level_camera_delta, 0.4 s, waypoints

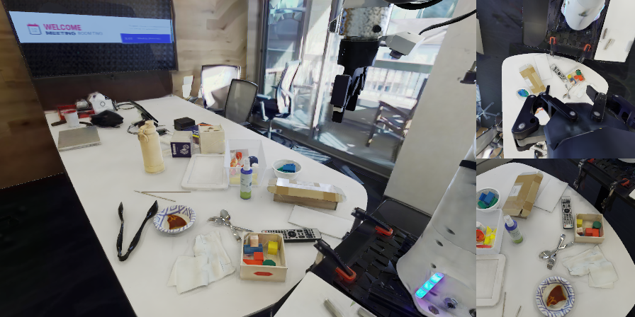R 252 167 545, 5 100 6, -62 8 -78, 87. Camera 642, 1 46 89, 100 -2 0

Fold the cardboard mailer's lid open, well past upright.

R510658603532485469500
